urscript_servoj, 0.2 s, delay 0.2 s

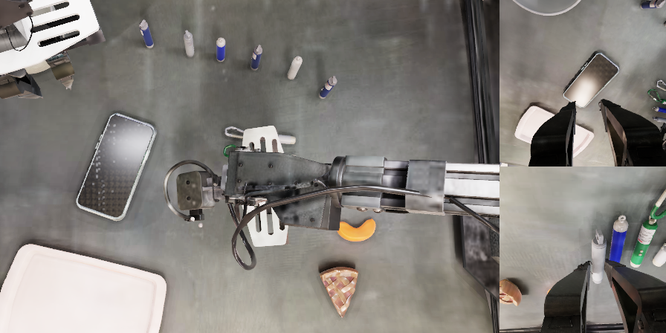R joints -8 26 5 -4 76 -10, 71 -98 30, 2 -32 -95, 100 7 0, 11. L joints 31 -3 10 1 84 -83, 167 183 199, 0 2 -100, 37 -93 -1, 25. Camera -3 1 701, 16 -7 -98, 0 -100 7
servoj([-0.1358, 0.4581, 0.0840, -0.0759, 1.3300, -0.1680]) # right
rq_move(210) # right
servoj([0.5458, -0.0530, 0.1690, 0.0140, 1.4594, -1.4417]) # left
rq_move(157) # left

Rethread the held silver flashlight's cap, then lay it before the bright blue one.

servoj([-0.1205, 0.4893, 0.0861, -0.0786, 1.3165, -0.1665]) # right
rq_move(255) # right
rq_move(153) # left
